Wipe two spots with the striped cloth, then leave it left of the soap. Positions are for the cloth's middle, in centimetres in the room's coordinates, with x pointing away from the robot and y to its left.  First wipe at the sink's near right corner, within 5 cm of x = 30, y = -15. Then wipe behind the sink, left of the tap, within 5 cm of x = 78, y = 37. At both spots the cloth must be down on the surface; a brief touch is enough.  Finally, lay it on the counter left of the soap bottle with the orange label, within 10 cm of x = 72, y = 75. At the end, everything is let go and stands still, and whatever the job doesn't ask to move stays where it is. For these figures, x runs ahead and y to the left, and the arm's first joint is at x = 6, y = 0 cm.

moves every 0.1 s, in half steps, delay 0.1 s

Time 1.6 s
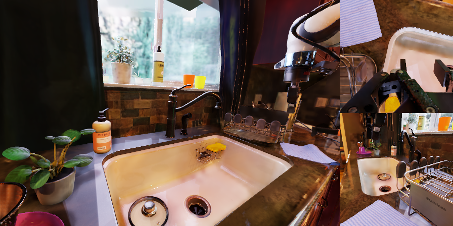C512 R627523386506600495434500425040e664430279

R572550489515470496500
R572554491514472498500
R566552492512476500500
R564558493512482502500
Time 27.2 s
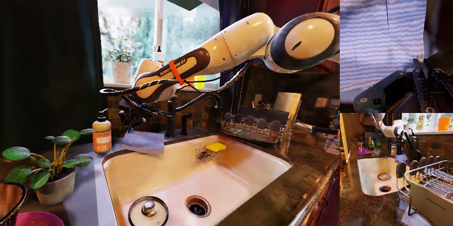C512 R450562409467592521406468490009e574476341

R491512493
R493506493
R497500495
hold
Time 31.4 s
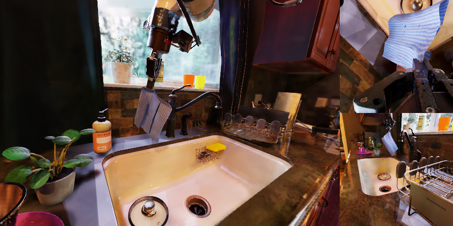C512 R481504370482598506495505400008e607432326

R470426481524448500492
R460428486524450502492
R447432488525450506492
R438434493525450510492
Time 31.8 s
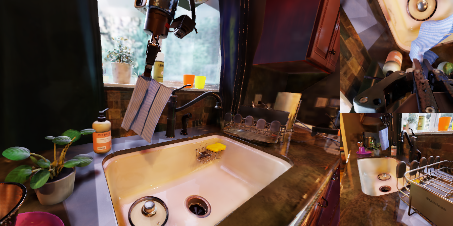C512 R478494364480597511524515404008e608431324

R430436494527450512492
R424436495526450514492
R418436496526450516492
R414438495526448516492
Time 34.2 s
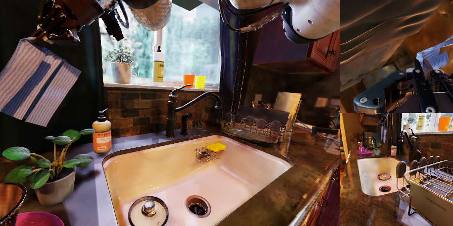C512 R414483338420560502558578477008e582454328

R410536491502488525492
R418544496500490524492
R423548499500492524492
R432556506499494522492
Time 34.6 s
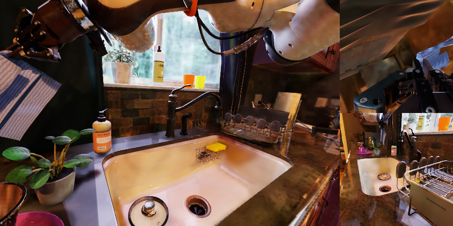C512 R405493332416555496554582483008e574466329

R440560509499496520492
R449554515499498518492
R462556523500500516492
R472560528500502514492
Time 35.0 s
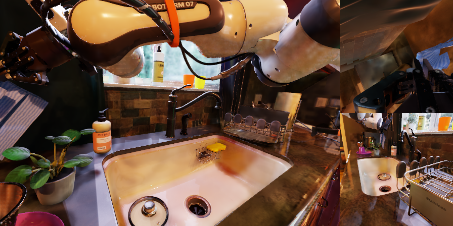C512 R398506329415552492552584485008e568479328

R479544531500502514492
R494540540501500510492
R509538546501496508492
R529532561502490502492
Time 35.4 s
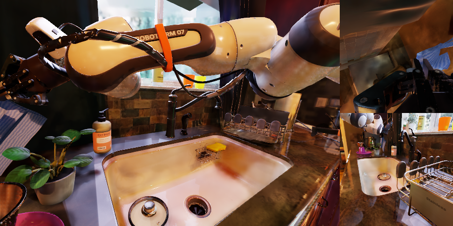C512 R397518330414550490551585488008e567486330

R548528572502486498492
R565518578505484497492
R576510576505482495492
R565498554505484495492
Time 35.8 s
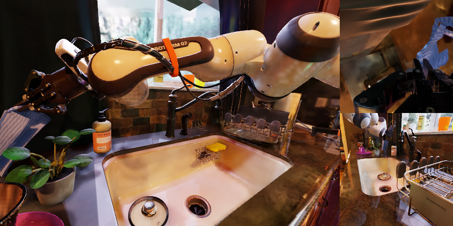C512 R403525338416552485554584492008e570485338

R570498545505484493492
R577502542507484491492
R565500536507488493492
R567510542507488495492
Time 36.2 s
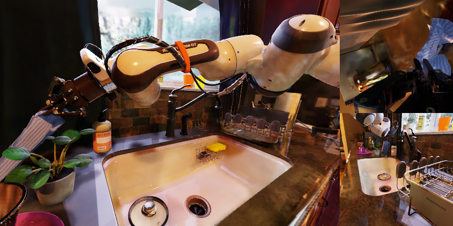C512 R411528344420556479558582499008e576481348

R568520545509490495492
R565532542509490497492
R559540541510492498492
R542544532508494501492
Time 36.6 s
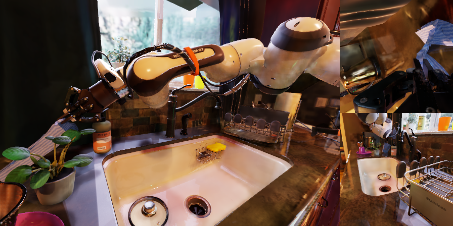C512 R420536348424560476561579506008e582479356

R527546524508496503492
R511548520505500507492
R499548518505502509492
R493532523504504511492
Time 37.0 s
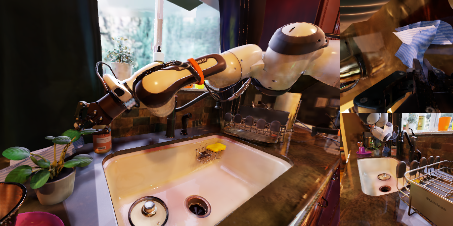C512 R426547348427563475563577511008e584480359

R490524525504506511492
R488516527502506510492
R488512527502506510492
R486504526502506510492
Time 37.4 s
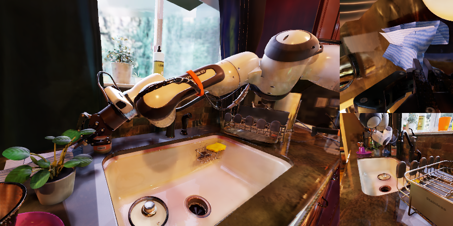C512 R427555348427563475562577513008e583485360

R486502528503506509492
R486498528503508509492
R486496528503508509492
R486496528502508510492
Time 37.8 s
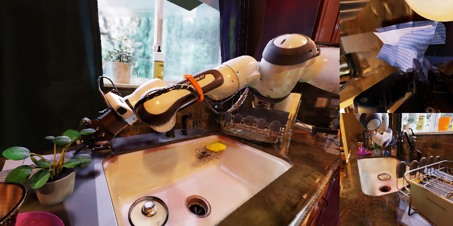C512 R428559347427563475562577513008e583486360

R486490528502506510492
R486490528502506510492
R486492528503506509492
R486488528501508508492
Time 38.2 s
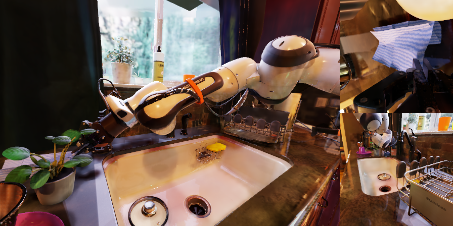C512 R428560347427563475562577513008e583487360

R485486530501508508492
R485484530503508509492
R485484530503506509492
R486484528503506509492
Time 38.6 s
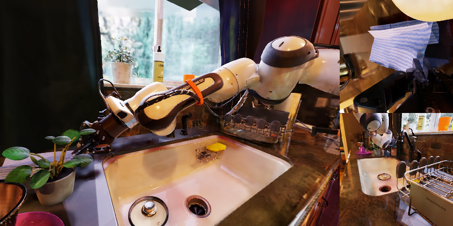C512 R428561347426563475562577513008e583488360

R486482528501506508492
R486486526501506506492
R489490521499506504492
R494492513
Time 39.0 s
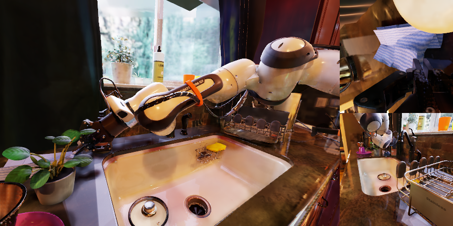C512 R426560350424561477560579513008e583489361

R495494505
R498496500
R498496498
R501498496
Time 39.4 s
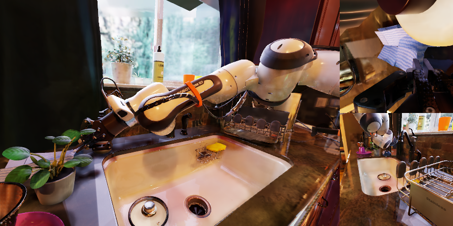C512 R426559351424561478560579512008e583489361

R501498496
R501498496
R501498496
R501498496
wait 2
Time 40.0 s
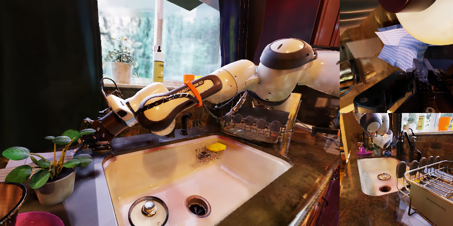C512 R426559351424561478560579512008e583489361

hold
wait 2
R502500500500500500523
R502500500500500500523
R502500500500500500522
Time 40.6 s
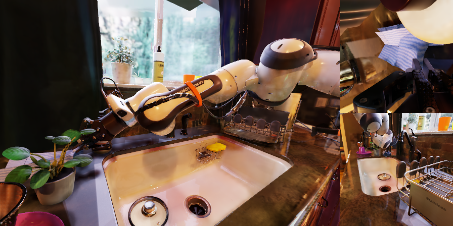C512 R426559351424561478560579512014e583489360

R502500500500500500513
hold
hold
hold
